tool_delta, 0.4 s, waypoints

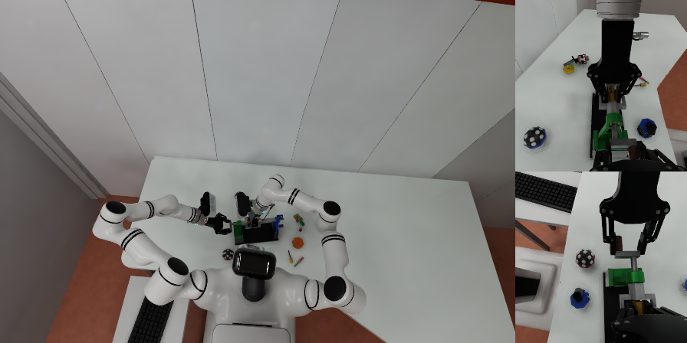R 0 1266 492, -25 97 -4, -12 1 99, 17. L -96 1261 471, 64 76 7, 12 -1 -99, 40. Camera 1423, 2 86 51, 100 -3 0

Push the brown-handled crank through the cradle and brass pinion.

R500500500500500500483 L503500503500500500460
